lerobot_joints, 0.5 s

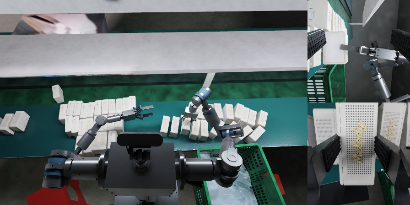R joints 156 -67 -121 -100 56 135 57, 409 -291 183, 16 -4 -99, -20 -98 0, 46. L joints -94 -82 124 -106 -81 42 -23, 457 -46 246, 26 -97 0, 0 0 100, 92. Camera -185 -38 1352, 54 -1 -84, 1 -100 2
{"right_j1.pos": 156.2, "right_j2.pos": -66.8, "right_j3.pos": -120.7, "right_j4.pos": -100.4, "right_j5.pos": 55.7, "right_j6.pos": 135.1, "right_j7.pos": 56.6, "right_grip.pos": 49, "left_j1.pos": -94.4, "left_j2.pos": -82.4, "left_j3.pos": 123.5, "left_j4.pos": -105.9, "left_j5.pos": -81.3, "left_j6.pos": 41.8, "left_j7.pos": -23.0, "left_grip.pos": 98}

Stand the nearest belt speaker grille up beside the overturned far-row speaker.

{"right_j1.pos": 151.3, "right_j2.pos": -66.0, "right_j3.pos": -120.7, "right_j4.pos": -101.2, "right_j5.pos": 51.8, "right_j6.pos": 131.6, "right_j7.pos": 54.1, "right_grip.pos": 0, "left_j1.pos": -94.1, "left_j2.pos": -81.8, "left_j3.pos": 123.0, "left_j4.pos": -106.5, "left_j5.pos": -81.9, "left_j6.pos": 42.2, "left_j7.pos": -23.0, "left_grip.pos": 100}
